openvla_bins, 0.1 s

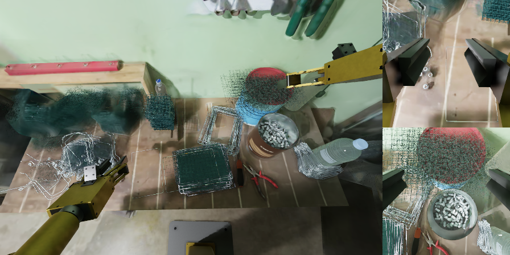R 290 -119 432, -3 -10 99, 100 -10 2, 91. L -246 112 515, -9 -24 97, 99 -16 5, 42. Camera 663, -2 -42 -91

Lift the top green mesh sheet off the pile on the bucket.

128 127 128 128 128 127 255 128 128 128 128 128 128 125
